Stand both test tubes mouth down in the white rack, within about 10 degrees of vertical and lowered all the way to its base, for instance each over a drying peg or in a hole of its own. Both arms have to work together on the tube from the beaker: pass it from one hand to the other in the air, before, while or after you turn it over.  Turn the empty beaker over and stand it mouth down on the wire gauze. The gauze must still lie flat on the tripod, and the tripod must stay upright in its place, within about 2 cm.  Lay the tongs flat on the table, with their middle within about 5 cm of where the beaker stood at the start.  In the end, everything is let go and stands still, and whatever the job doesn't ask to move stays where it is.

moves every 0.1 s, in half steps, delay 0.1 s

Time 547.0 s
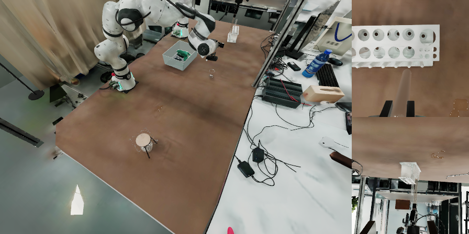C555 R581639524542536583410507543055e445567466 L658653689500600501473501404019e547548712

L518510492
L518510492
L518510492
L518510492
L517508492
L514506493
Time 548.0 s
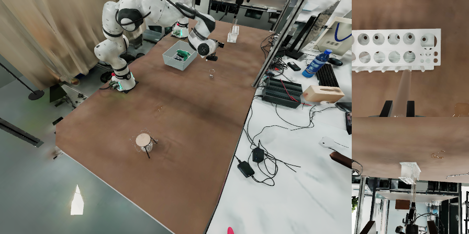C555 R581639524542536583410507543055e445567466 L660655689500600501473501404019e549548711

L503496495
L503498495
L503498495
L503498495
L503498495
L503498495
L503498495
L501498496
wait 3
L499502498
hold
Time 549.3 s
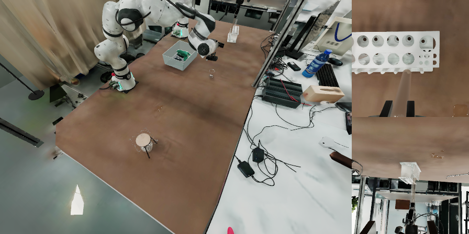C555 R581639524542536583410507543055e445567466 L661654688500600500473501404019e550548711

L499506498
L499508498
L499512498
L498516500
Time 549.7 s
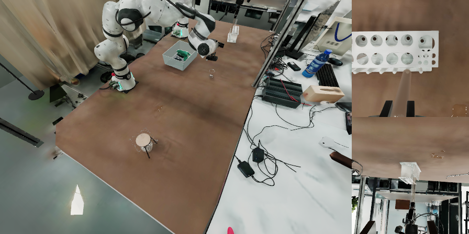C555 R581639524542536583410507543055e445567466 L661655688500600500473500404019e550549711

L498520500
L498522500
L498520500
L496520501
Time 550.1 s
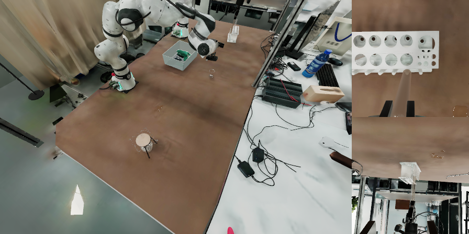C555 R581639524542536583410507543055e445567466 L661657687500600501473500404019e551549711

L496516501
L494512500
L493508502
L491506502
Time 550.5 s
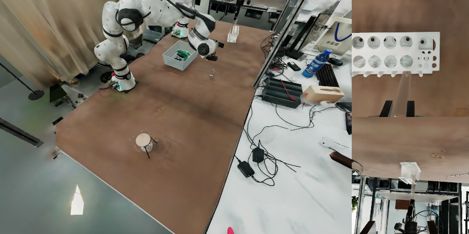C555 R581639524542536583410507543055e445567466 L662659687499600501473500404019e552550710

L491504502
L491504502
L491504502
L491504502
L491502502
L493500502
L493496502
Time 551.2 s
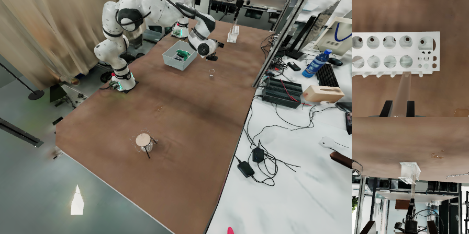C555 R581639524542536583410507543055e445567466 L661660687500600501473500404019e552550710

L496494501
L496492501
L496492501
L496492501
L495502503
L495510503
L495526503
L495540503
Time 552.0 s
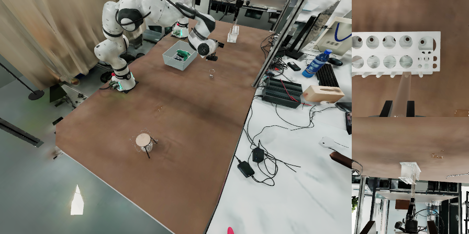C555 R581639524542536583410507543055e445567466 L661661687500600500474500404019e552550710

L498550501
L501556502
L506554501
L508550500
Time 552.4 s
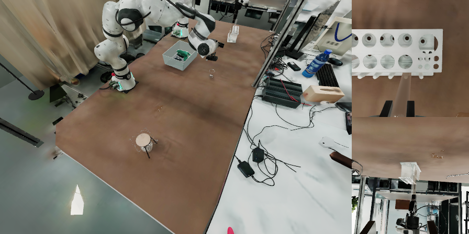C555 R581639524542536583410507543055e445567466 L660667688501600500474500403019e553550710

L508540500
L508530500
L508518500
L508512500
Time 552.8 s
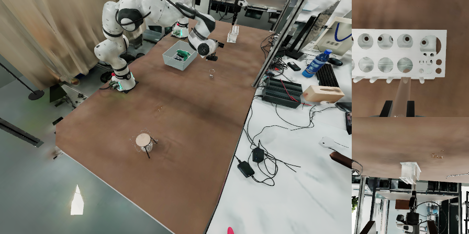C555 R581639524542536583410507543055e445567466 L660672688500600500474500403019e555551709

L508508500500502502531
L508508500500502502531
L508508500500504502531
L508508500500504502522
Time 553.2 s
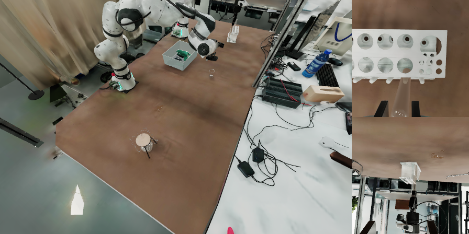C555 R581639524542536583410507543055e445567466 L660672688500600500475500403034e555551709

L508508500500504502510
L508508500
L508508500
L508508500
